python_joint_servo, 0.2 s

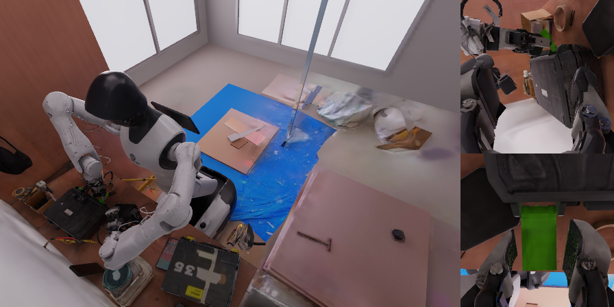R joints -119 63 110 -134 80 33 4, 314 -196 142, 24 1 -97, 5 -100 0, 45. L joints -16 -58 34 -75 95 22 78, 351 39 248, -55 -76 -35, 13 33 -93, 65. Camera 473 769 1278, -55 -34 -76, -53 85 0
right.servo_j([-2.069, 1.106, 1.924, -2.337, 1.398, 0.584, 0.073])
right.gripper.move(0.045)
left.servo_j([-0.282, -1.020, 0.596, -1.315, 1.659, 0.391, 1.355])
left.gripper.move(0.065)

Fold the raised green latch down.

right.servo_j([-2.074, 1.134, 1.966, -2.297, 1.413, 0.589, 0.101])
right.gripper.move(0.043)
left.gripper.move(0.066)
